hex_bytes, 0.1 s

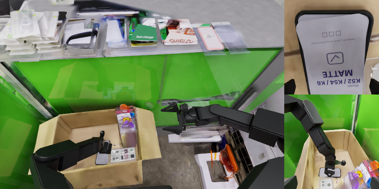R 120 652 310, -98 21 -1, -1 1 100, 89. L -237 1102 280, 0 100 -5, 100 0 -3, 93. Camera 1140, 3 83 56, 100 -3 0

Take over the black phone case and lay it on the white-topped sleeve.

804800802800800800185801801824800800800112
